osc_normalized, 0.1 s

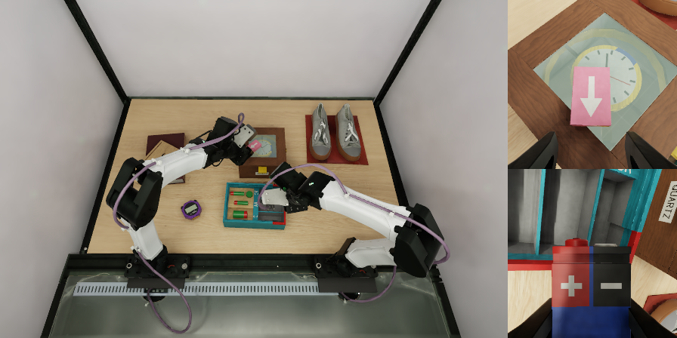R 205 -123 121, 38 9 -92, 90 17 39, 42. L 385 20 132, 48 -51 -72, -72 -70 2, 49. Camera -179 -1 961, 50 -1 -86, 0 -100 1

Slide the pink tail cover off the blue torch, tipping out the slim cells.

[-0.002, 0.006, 0.010, -0.074, 0.002, 0.005, 1.00, 0.001, 0.000, 0.003, 0.000, 0.000, 0.000, -0.08]
